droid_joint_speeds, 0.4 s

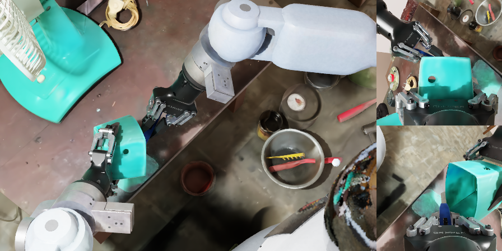R joints -15 51 -25 103 -12 7 -64, 425 39 116, 5 66 -75, 56 60 57, 21. L joints -20 -16 75 -124 9 6 22, 429 99 146, 46 -58 -67, -53 43 -73, 91. Camera 76 201 1218, 27 -20 -94, -60 -80 0

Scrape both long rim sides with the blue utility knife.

[0.01, 0.02, 0.00, -0.07, 0.00, 0.05, 0.01, 1.00, 0.00, 0.00, 0.00, 0.00, 0.00, 0.00, 0.00, 0.52]
